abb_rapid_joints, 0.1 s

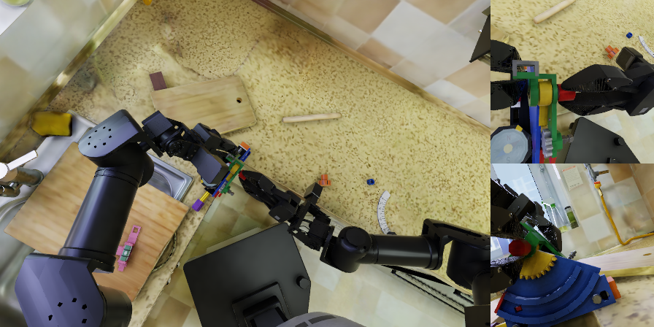R joints -11 -51 65 -121 -149 -24 30, 421 -43 131, 85 53 0, -20 32 -93, 22. L joints -78 18 -94 -44 14 -45 -62, 490 -40 112, -22 -59 -78, -48 76 -45, 6. Camera 363 79 799, 13 -20 -97, -36 -92 14
T_ROB_R: MoveAbsJ [-11.2,-51.3,65.2,-121.1,-148.7,-24.4,29.7], vmax, fine, tool0;
T_ROB_R: g_MoveTo 21.9;
T_ROB_L: MoveAbsJ [-77.7,17.7,-93.9,-44.4,14.1,-44.6,-61.5], vmax, fine, tool0;
T_ROB_L: g_MoveTo 6.0;

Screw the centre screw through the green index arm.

T_ROB_R: MoveAbsJ [-9.8,-51.3,61.7,-119.7,-159.4,-15.9,31.9], vmax, fine, tool0;
T_ROB_R: g_MoveTo 17.9;
T_ROB_L: g_MoveTo 0.0;
